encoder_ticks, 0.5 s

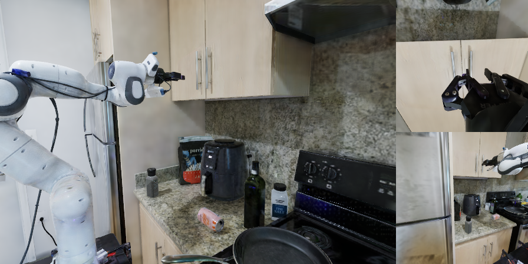R joints -6 -40 17 -136 8 187 1, 515 126 692, 99 11 -1, -11 99 0, 50. Camera -46 -740 552, 61 78 -13, 79 -62 -2
1984,1592,2238,501,2143,4181,2059,50

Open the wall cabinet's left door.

1980,1598,2238,511,2132,4182,2066,51
